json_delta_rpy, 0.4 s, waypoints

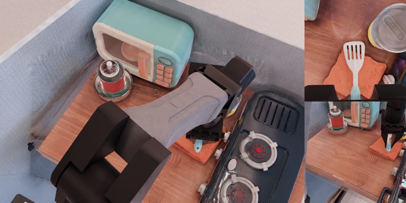R 361 -98 41, 20 8 -98, 34 -94 -1, 16. Camera 81 -127 749, 40 21 -89, 47 -88 0

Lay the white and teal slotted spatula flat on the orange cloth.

{"arm": {"position": {"x": -0.9, "y": 1.9, "z": -16.4}, "rotation": {"roll": 0.3, "pitch": 0.7, "yaw": 0.0}, "grip": 0.03}}
